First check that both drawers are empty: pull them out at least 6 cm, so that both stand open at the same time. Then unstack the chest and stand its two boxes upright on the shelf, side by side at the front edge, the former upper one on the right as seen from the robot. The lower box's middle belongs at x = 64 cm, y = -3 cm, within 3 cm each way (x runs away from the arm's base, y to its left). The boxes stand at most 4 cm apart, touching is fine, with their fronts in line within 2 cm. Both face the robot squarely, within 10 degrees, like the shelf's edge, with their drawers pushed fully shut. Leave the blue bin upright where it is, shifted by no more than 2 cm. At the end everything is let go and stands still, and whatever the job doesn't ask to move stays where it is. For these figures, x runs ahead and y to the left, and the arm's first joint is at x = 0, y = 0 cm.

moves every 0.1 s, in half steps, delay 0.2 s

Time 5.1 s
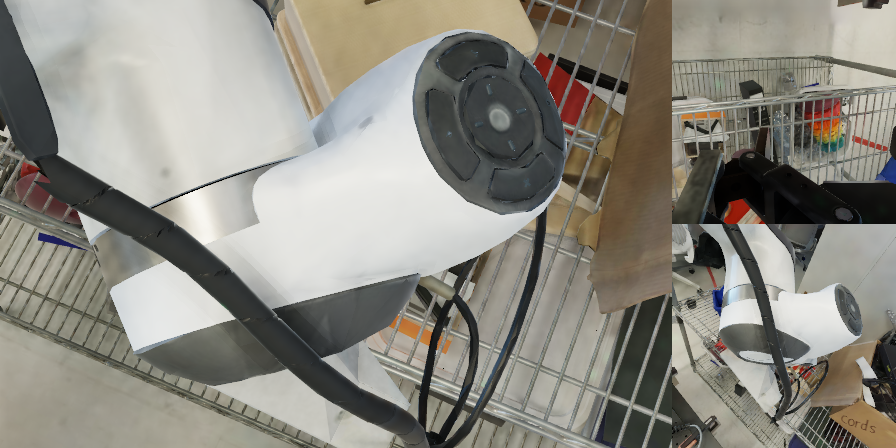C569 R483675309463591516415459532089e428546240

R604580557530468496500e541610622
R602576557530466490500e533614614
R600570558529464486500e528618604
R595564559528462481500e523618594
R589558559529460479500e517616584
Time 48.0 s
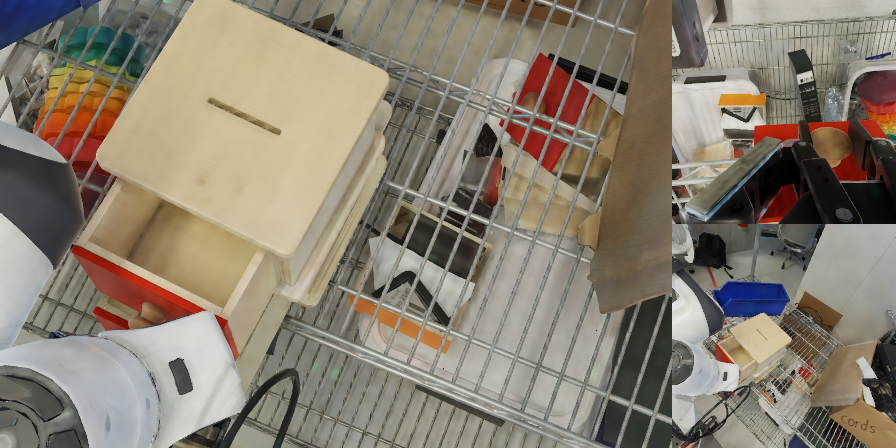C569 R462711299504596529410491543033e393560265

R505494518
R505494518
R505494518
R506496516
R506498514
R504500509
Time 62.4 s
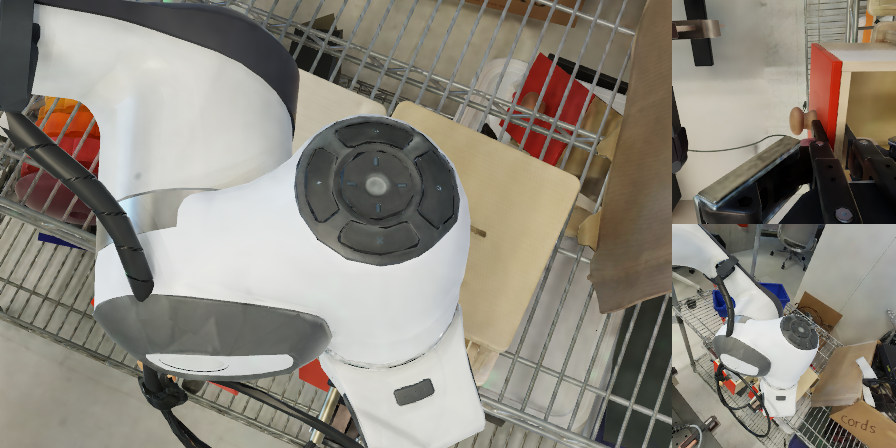C569 R504697296502600499545500589014e400574277

R524538488496500493490
R522532488496500493490
R520526487495500494525
R520524487495502494525
R520522487495502494525
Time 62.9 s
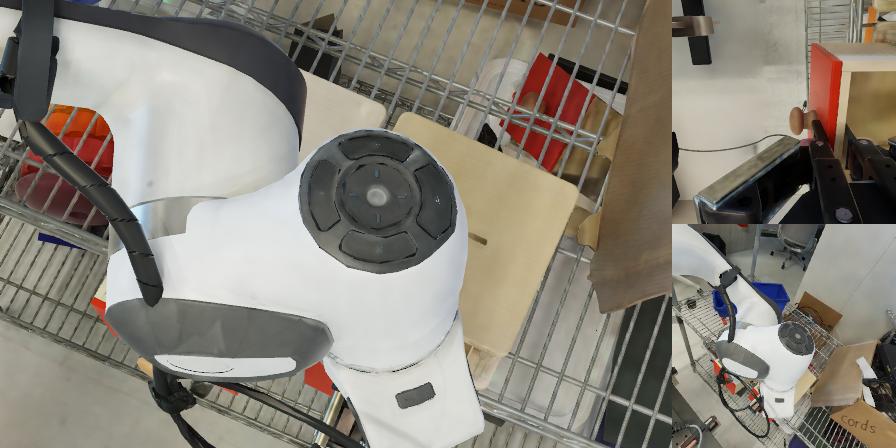C569 R505701297503600498545500589014e400578279

R516526482495502494516
R511530478495502496508
R504528480494500498500
R500522485
R500512494
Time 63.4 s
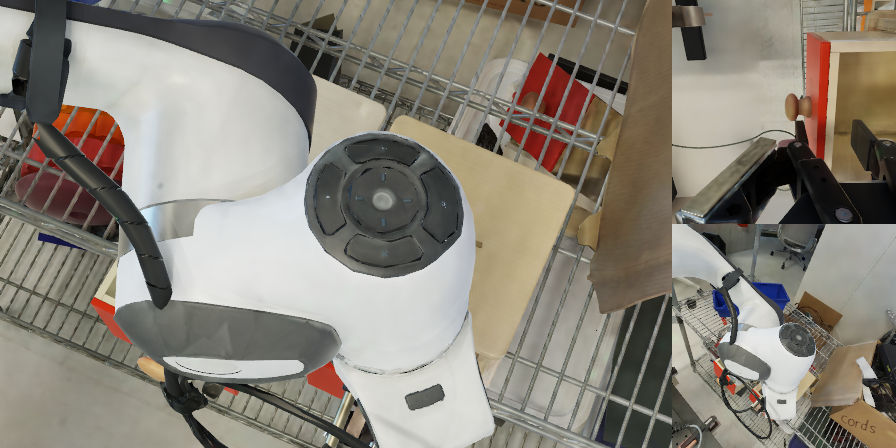C569 R507703296505600498546499589039e401579280

hold
R500496506
R498494506
R499494504
R496466501
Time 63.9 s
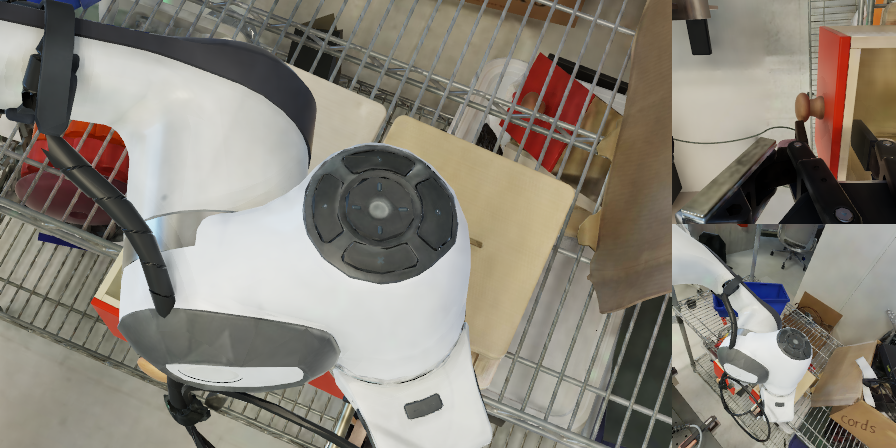C569 R507705295506600496545501589039e401582281

R496436501
R481412501502494501500
R460400501501488502500
R433424495504474507495
R417454491506462508495
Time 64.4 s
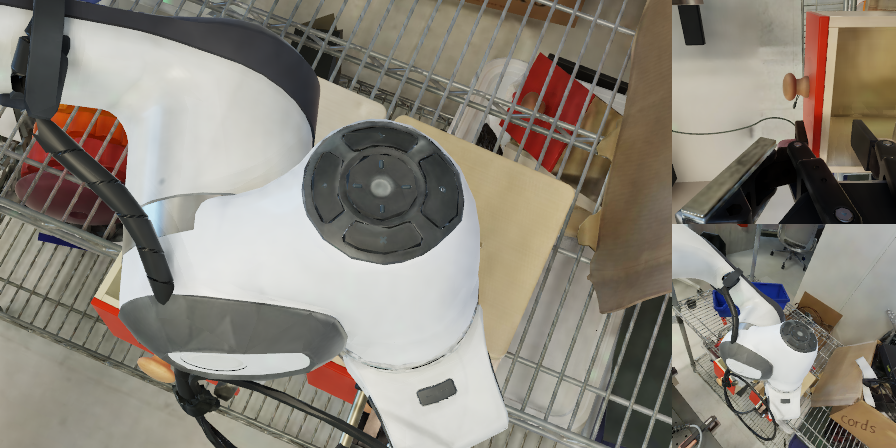C569 R511696296511599497543498590039e399579279

R409480484505452510492
R412494479507448506500
R414498481507448504493
R415498486510448503500
R414498489512448503494
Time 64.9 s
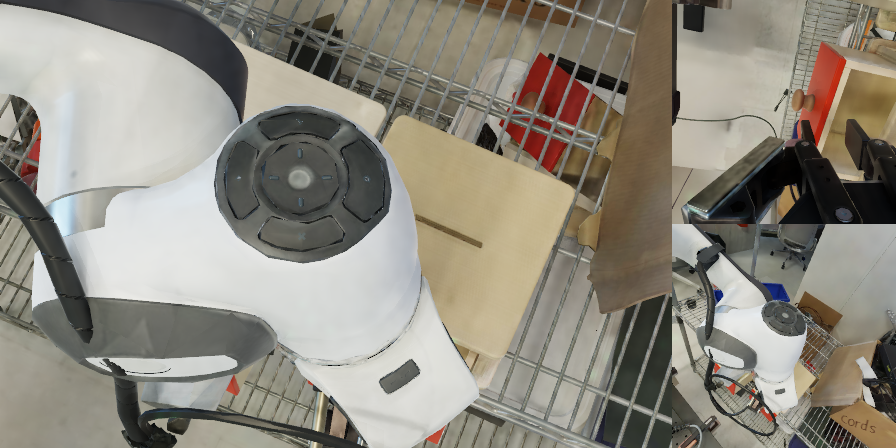C569 R500691296510599501516497599030e392570273

R415500492512448503500
R415500492513446504494e493432438
R415500492513446504500
R417500491512446503494
R417500491512448503500
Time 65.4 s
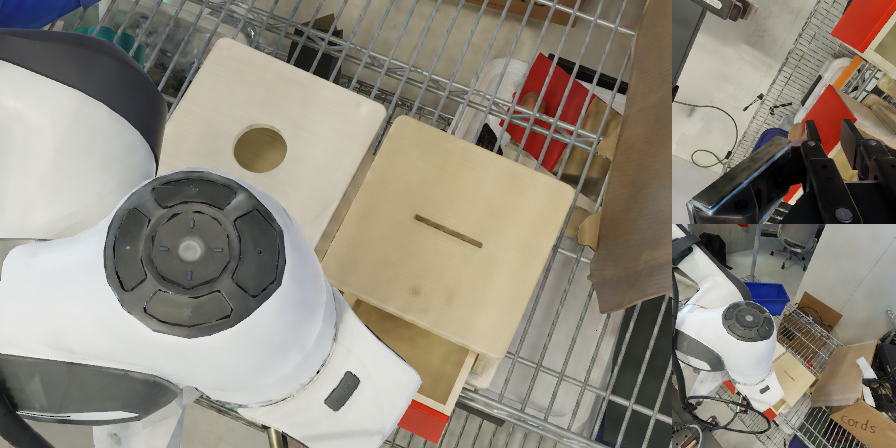C569 R489692295509599509483493598020e388562266

R419500491512448503494
R419500491512448503500
R417500491512446501494
R417500491514446502500
R417500491513446504494
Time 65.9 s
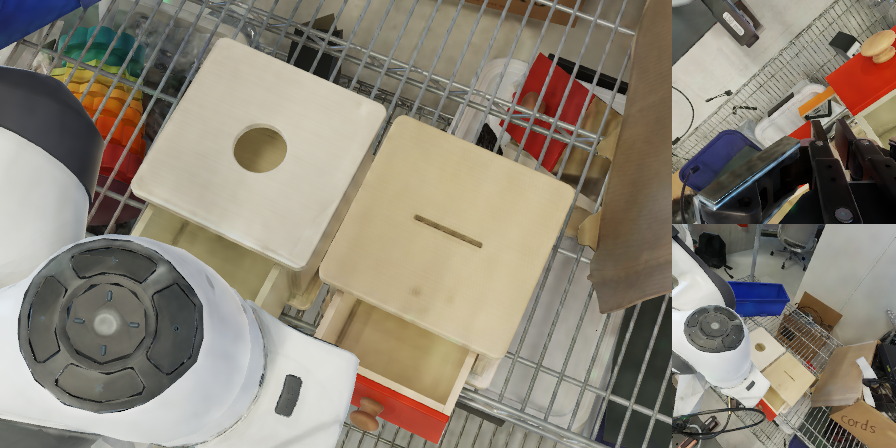C569 R479693294507599515454490588014e388556260

R417500491512446503500
R436498492509462505500
R440498493510466503500
R443498494510468503500
R446500493508468502500
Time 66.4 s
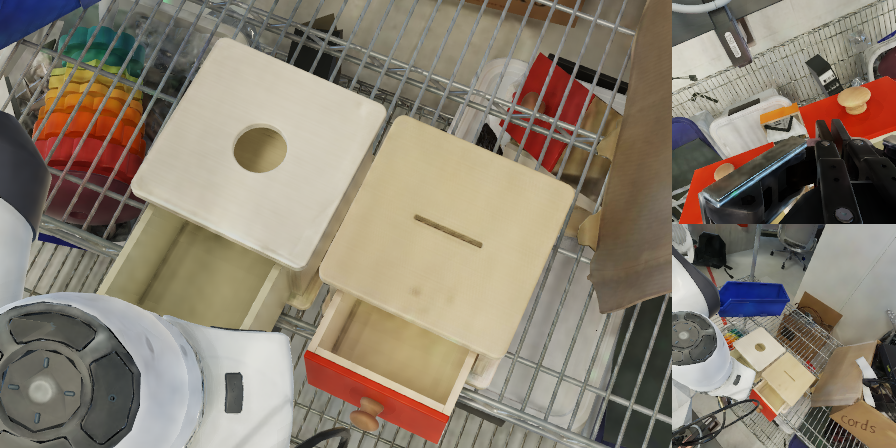C569 R468693293501598521428486568007e391549252

R455500491508476502500
R459498492506480502493
R461498491506482502493
R460500493505480504494
R460500493505480504500
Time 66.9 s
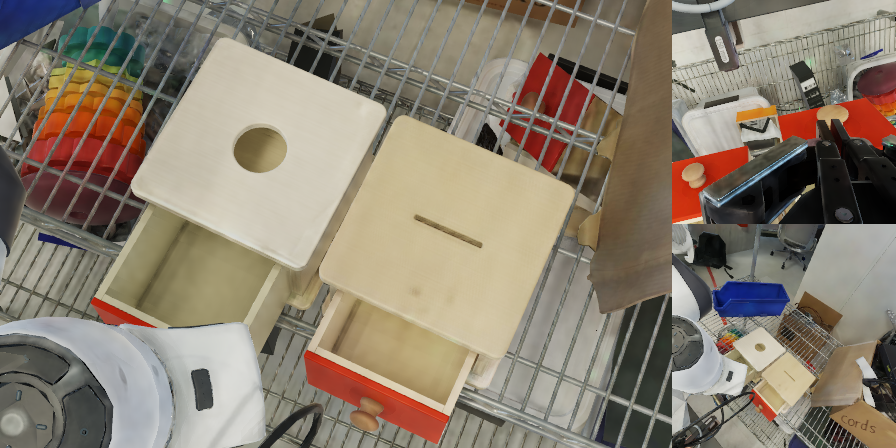C569 R464694293499597523419485556003e393547248

R463500491505480504500
R465500492505484504500
R469498491503488503500
R475498493503494503500
R479498492
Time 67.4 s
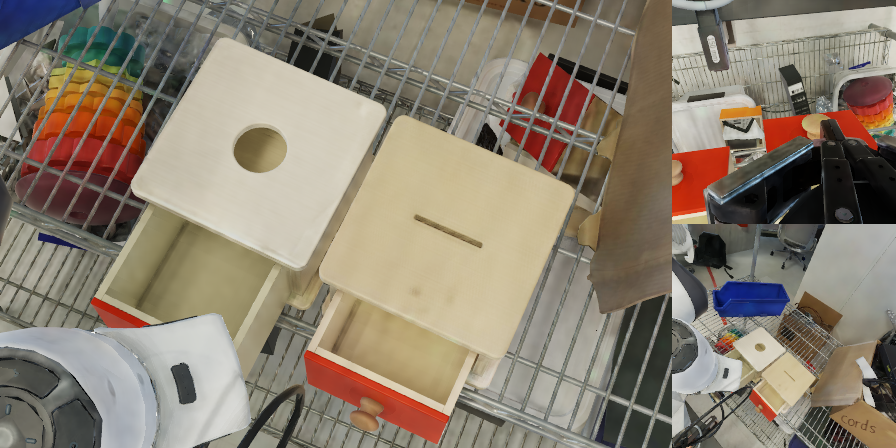C569 R460694293496597525413484547000e394545246

R481498492
R482498491
R484498491
R485498494e502492486
R488498497
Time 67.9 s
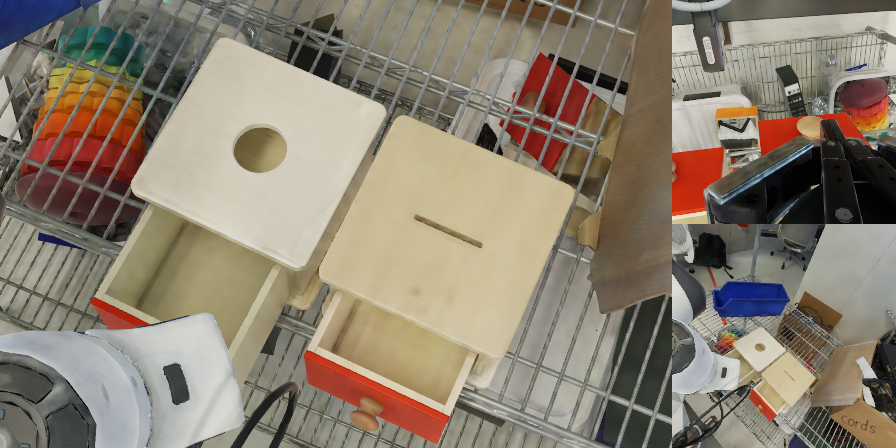C569 R459694293495597525412484545000e395544244

R494498498
hold
hold
R504500501
R504500501
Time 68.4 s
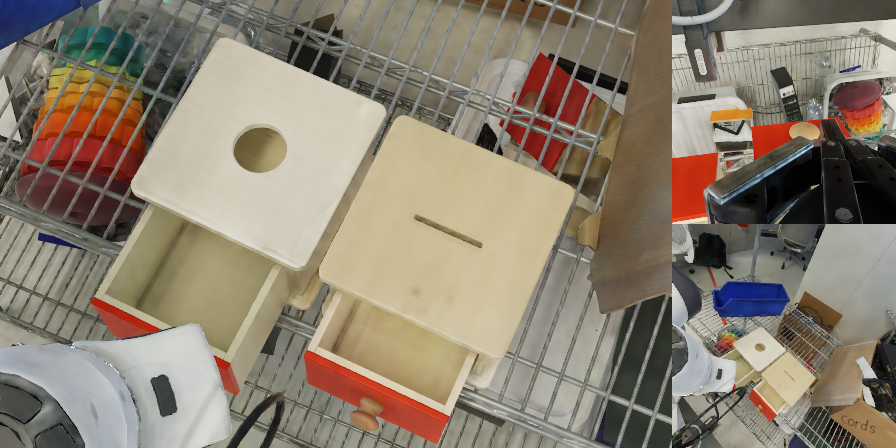C569 R457694292494596526412482545000e395543243

hold
hold
hold
hold
hold
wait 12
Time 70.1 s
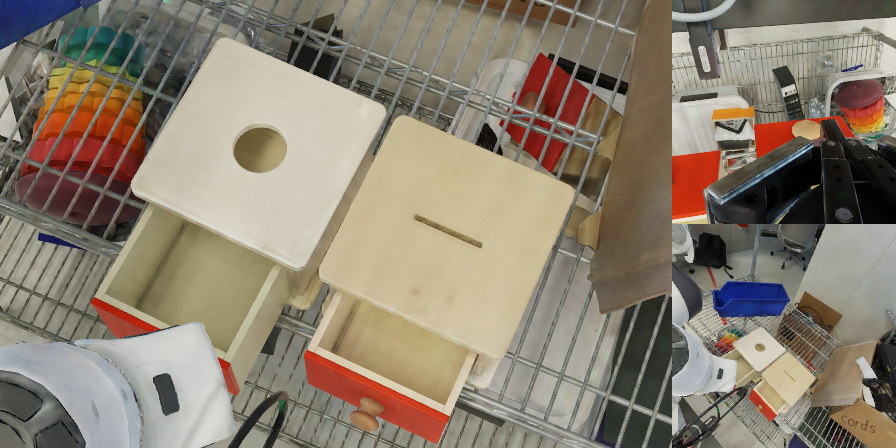C569 R458694292494596526412483545000e395544244

R497516503
R497530503
R498560506
R503584505
R507586504
R524576526
R537562550
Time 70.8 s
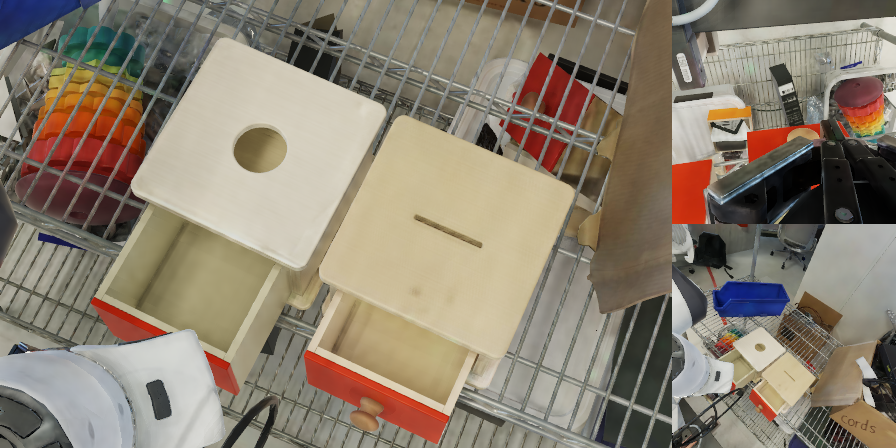C569 R456701294494596528413482545000e392549252

R539546559
R544532571
R545522575
R541516572
R542512577
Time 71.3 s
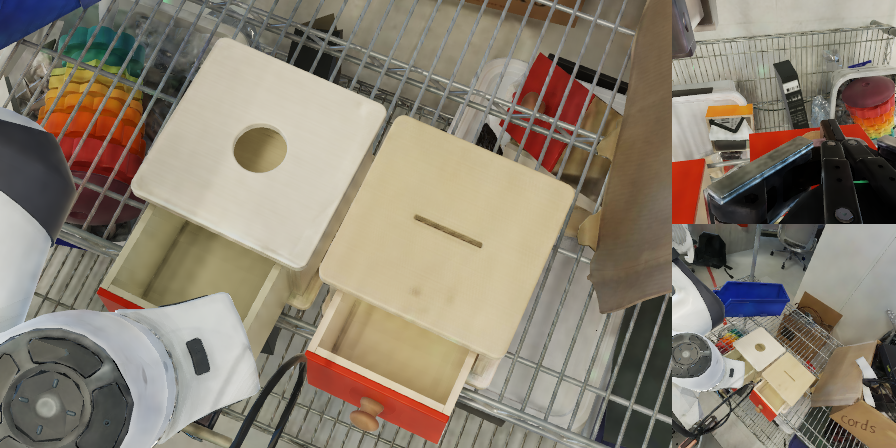C569 R462708303496596527411484544000e390560264

R544512579496502505500
R539512572496502505500
R535512560496502505500
R528514548494502505500
R520514533494502507500
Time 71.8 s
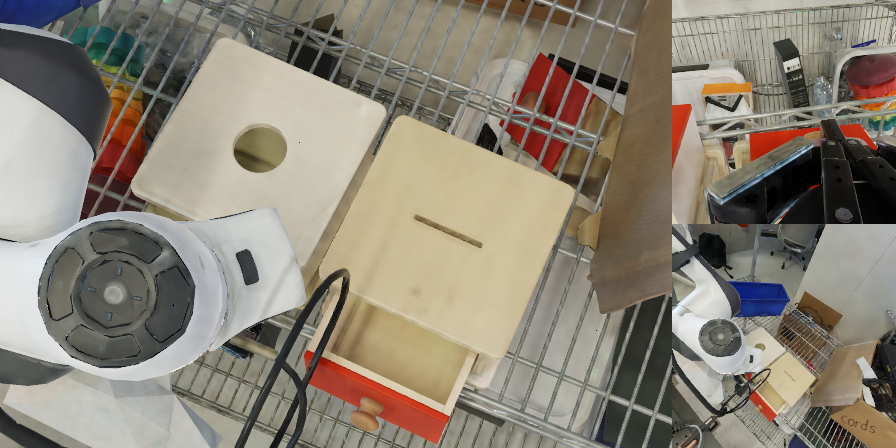C569 R469708317496596528411484543000e391567270

R516512525494502507500
R511512518496502507500
R511510514496502507500
R506508508496502507500
R505508504496502507500
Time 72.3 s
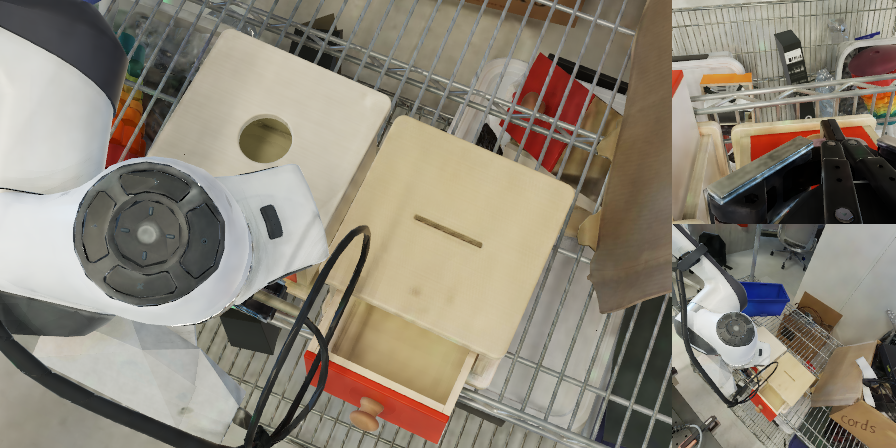C569 R472709322497596527411485543000e391570273

R504506487496502505500
R502506471498502506500
R502504442498502506500
R502504413498502506500
R501500411498502506500
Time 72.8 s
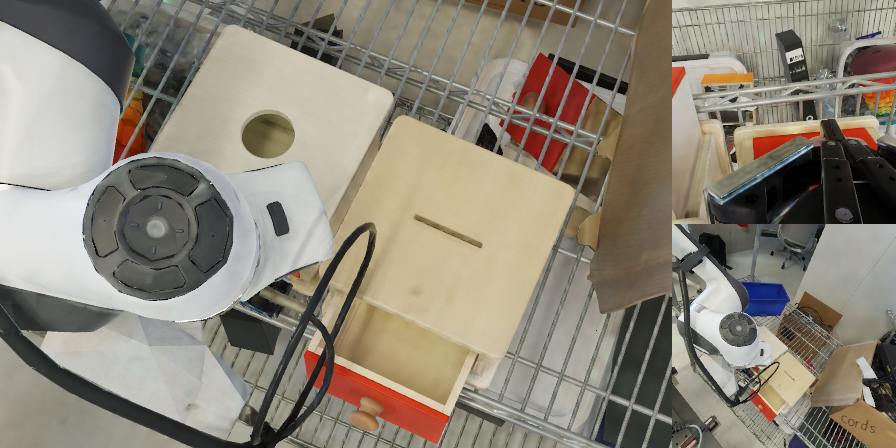C569 R472709321497597526411485544000e392571273

R500494406502500507500
R498488406504500507500
R495484403506500508500
R492484427508500509500
R503484432505500506500
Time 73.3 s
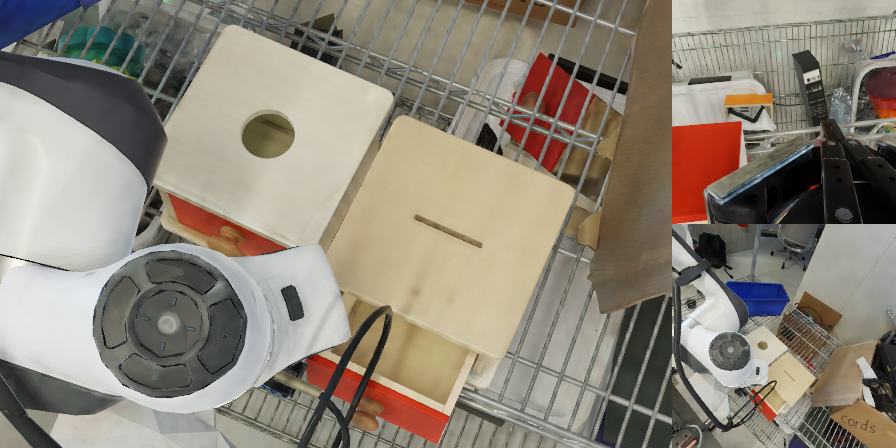C569 R475711306498597523411488545000e393570273

R517484434502500501500
R525486434501500496500
R544488436498498491500
R560490438496498484500
R563492448494498484500
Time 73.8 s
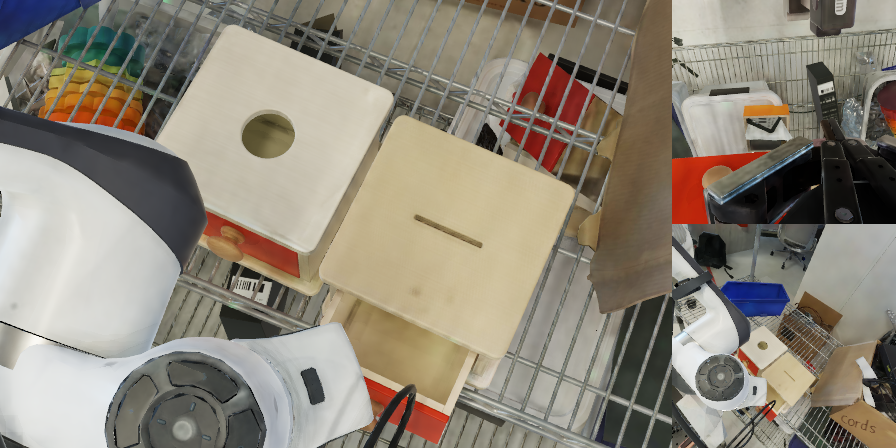C569 R481710292501598521411491544000e396567272

R574496455493498481500
R583500459489498480500
R578504469489498480500
R573506507491498487500
R565506540494500492500
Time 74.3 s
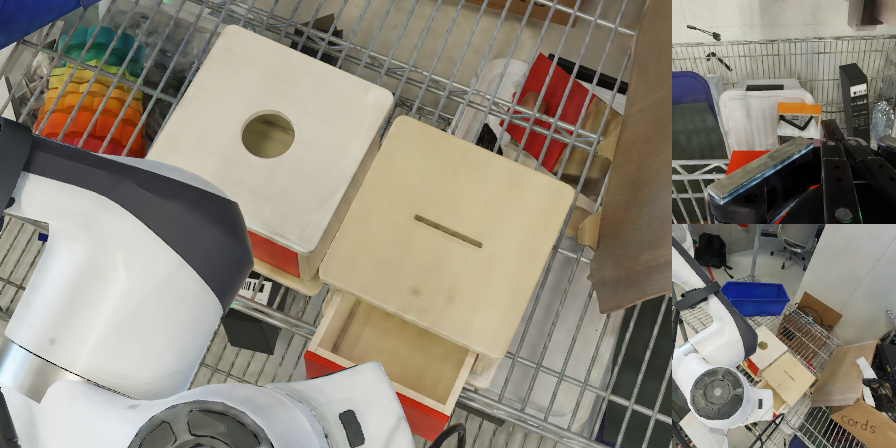C569 R493708284512598517410503543000e398569273

R555506554
R551510567
R548512572
R543514567
R538514557
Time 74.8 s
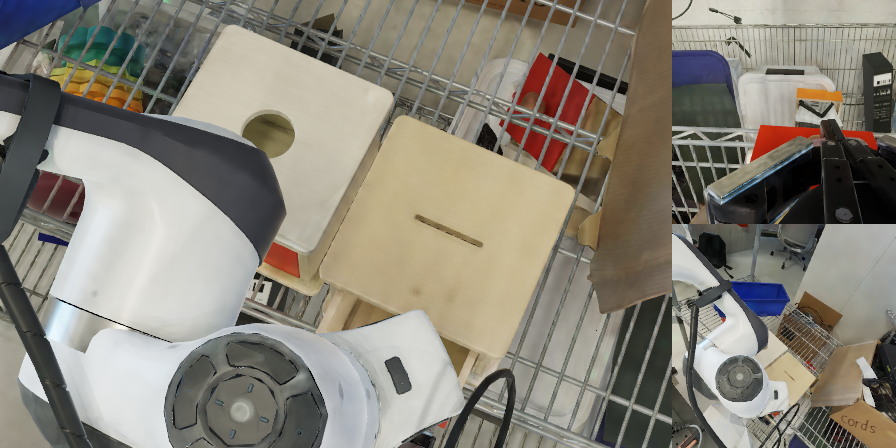C569 R501708293516597517409508542000e399574277

R531514542498502506500
R523514530498502506500
R519514522498504508500
R514512515498504508500
R511512514498504508500
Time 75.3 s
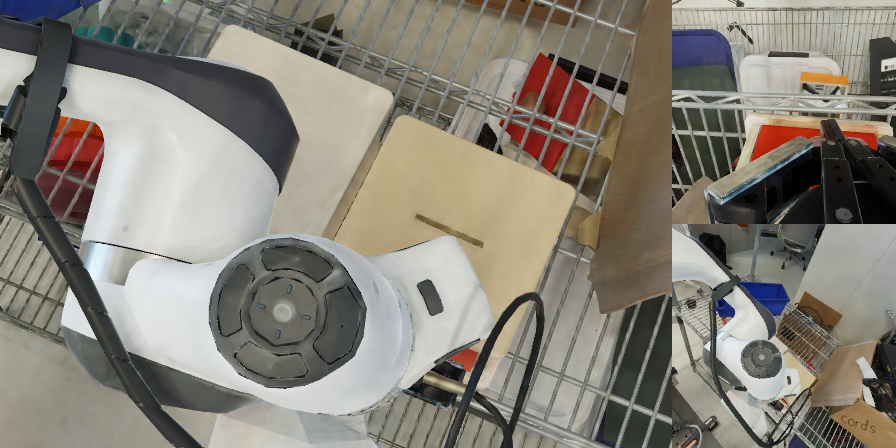C569 R507708303518597516409510541000e401579279

R508510509498504506500
R505510506498504506500
R496502493498502508500
R487494482498502508500
R466472465500504508514
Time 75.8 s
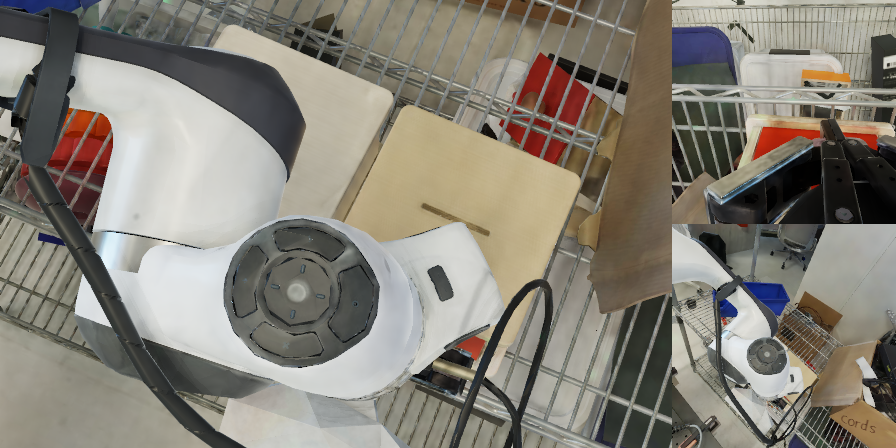C569 R508708304518597516410510542000e401580280

R446448449502504509509
R417414455507506512540
R393388473511506518538
R376374489519506522540
R367372499522508525540
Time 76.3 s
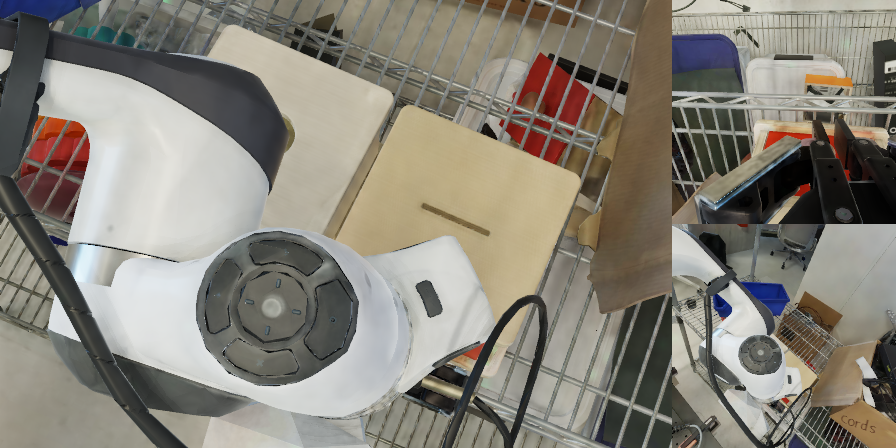C569 R505702300519597515410511543017e397576277

R390414493518506524540
R416456488512504522540
R447492482507504519540
R473504480502504513531
R484504483499504510522
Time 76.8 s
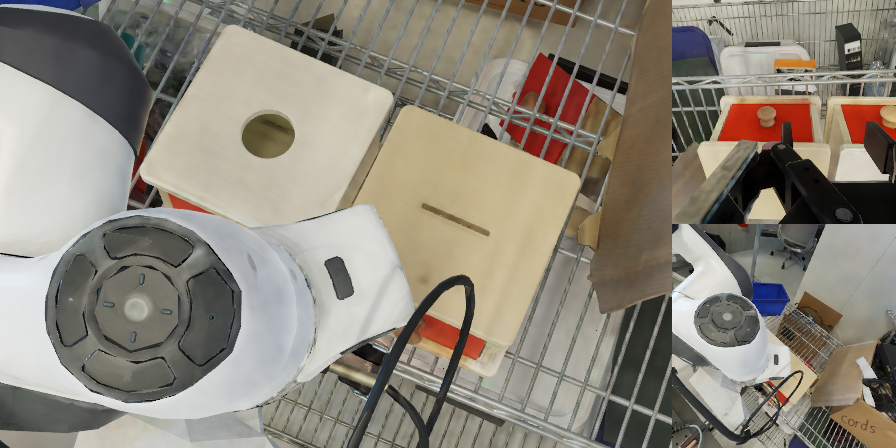C569 R490683302513596524411501545062e387558261

R487502486500502508513
R492500491500502506505
R495498496
hold
hold
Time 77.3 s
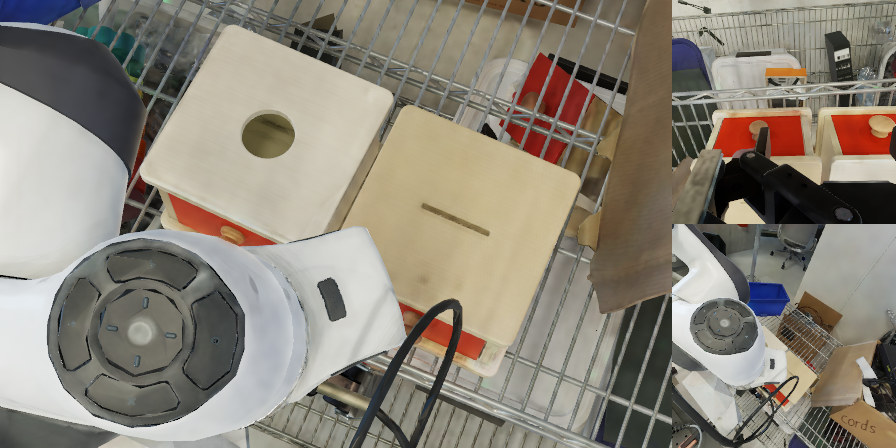C569 R487684300510597523411498546088e389555258

hold
hold
hold
hold
hold
